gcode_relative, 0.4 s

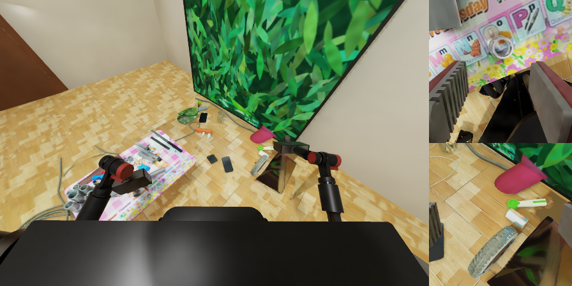R 617 -405 159, 76 -2 -64, -1 -100 2, 70. L 347 368 97, 1 0 -100, 40 -92 0, 36. Base. Camera 108 0 811, 61 -1 -79, 0 -100 1

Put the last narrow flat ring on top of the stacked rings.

T2 G91 G1 X29.4 Y76.9 Z-24.9 A2.5 B2.4 C7.1 S34.7
